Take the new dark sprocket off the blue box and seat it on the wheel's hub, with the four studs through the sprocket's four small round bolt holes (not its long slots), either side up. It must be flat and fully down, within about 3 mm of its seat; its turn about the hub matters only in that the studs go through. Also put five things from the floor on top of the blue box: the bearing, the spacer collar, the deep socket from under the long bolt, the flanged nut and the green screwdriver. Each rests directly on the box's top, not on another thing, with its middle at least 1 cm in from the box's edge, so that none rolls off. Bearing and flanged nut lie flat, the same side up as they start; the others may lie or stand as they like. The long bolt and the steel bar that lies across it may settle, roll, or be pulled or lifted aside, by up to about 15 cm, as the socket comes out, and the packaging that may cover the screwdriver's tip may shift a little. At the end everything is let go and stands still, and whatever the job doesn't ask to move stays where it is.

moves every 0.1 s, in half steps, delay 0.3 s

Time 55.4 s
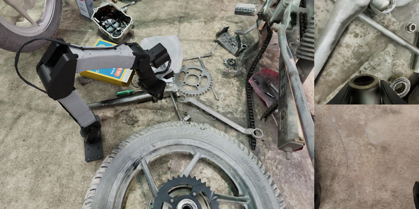C557 R550621145549587510522499402098 L499675373531595499572476434031

L440468547505462497490
L437470550505458497490
L443472546503462497490
L440474547505462497490
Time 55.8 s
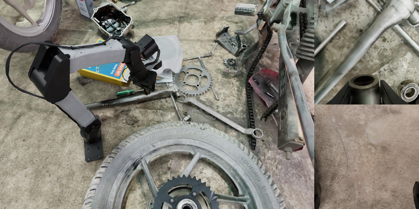C557 R550621145549587510522499402098 L491673381530595505582477447031

L435474550505460497490
L443474544505464497490
L441474545505462497490
L437472550505458497490
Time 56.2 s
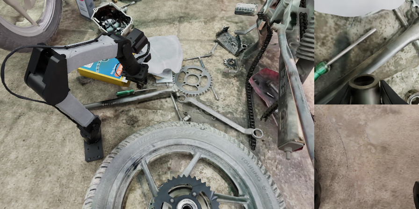C557 R550621145549587510522499402098 L482671389528595512591477465031

L445472546507462496490
L445470550507462496490
L441468558509458497490
L450468554509464497490
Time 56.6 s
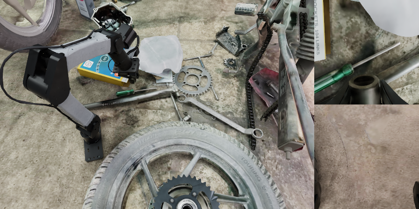C557 R550621145549587510522499402098 L472671396525595517596478483031

L449468560511462497490
L445470567511458497490
L451472560509462497490
L446472563509460498490
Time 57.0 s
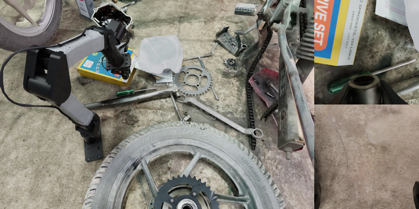C557 R550621145549587510522499402098 L464671402521596521598478501031

L442472568511456497490
L448472564511462499490
L446484561511462499490
L444494561511460499490
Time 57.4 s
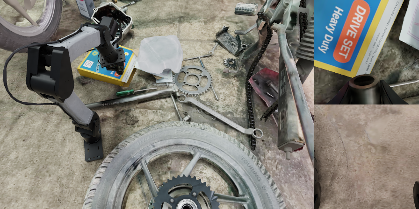C557 R550621145549587510522499402098 L456671409517595525596478518031

L446496555511464499490
L463508539508474500490
L479514527508484500490
L485522514504488499490
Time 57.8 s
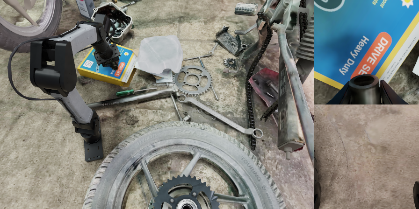C557 R550621145549587510522499402098 L448673417512595529591478535031

L485528502500490500490
L485524502500490500490
L484512504502492501490
L486508506502492501490
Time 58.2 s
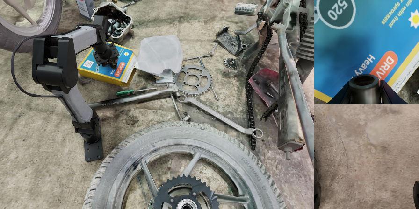C557 R550621145549587510522499402098 L446676421510594533589477539031

L485506508502492501490
L485510508502492501490
L486512506502492501490
L485512508500492500490
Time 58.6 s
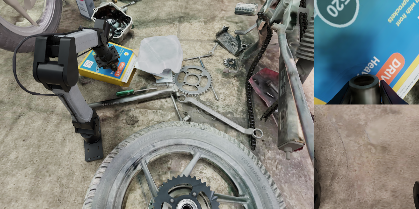C557 R550621145549587510522499402098 L446680421510594533589477540031

L486506506500492500490
L486500506502494501490
L488496507502494501490
L488496505502494501490
